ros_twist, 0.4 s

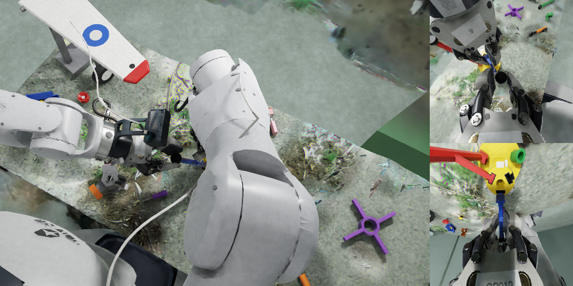R 411 -52 132, -17 7 -98, -55 -84 4, 7. L 361 -22 163, 35 -78 -51, -91 -42 2, 25. Camera 176 -213 956, 30 17 -94, 48 -88 0

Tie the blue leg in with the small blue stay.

right_twist: {linear: {x: 0.004, y: -0.006, z: -0.003}, angular: {x: 0.02, y: 0.00, z: 0.02}}
right_gripper: {position: 0.000}
left_twist: {linear: {x: 0.006, y: -0.003, z: 0.004}, angular: {x: 0.03, y: 0.04, z: -0.02}}
left_gripper: {position: 0.000}
